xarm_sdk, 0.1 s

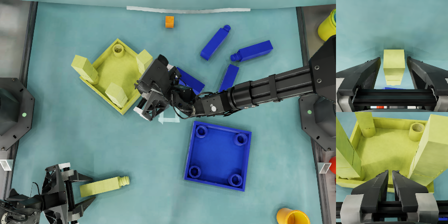R 83 80 39, 45 70 -55, 84 -54 0, 4. L -201 208 20, 12 -48 -87, 97 23 0, 43. Camera -131 7 668, 21 -1 -98, 0 -100 1
right.set_servo_cartesian([82.8, 79.6, 39.3, -179.7, -56.5, 57.0])
right.set_gripper_position(57)
left.set_servo_cartesian([-200.6, 207.9, 19.5, 179.8, 29.6, 103.5])
left.set_gripper_position(543)

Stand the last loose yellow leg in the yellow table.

right.set_servo_cartesian([83.9, 74.8, 30.5, -180.7, -55.3, 57.7])
left.set_gripper_position(213)
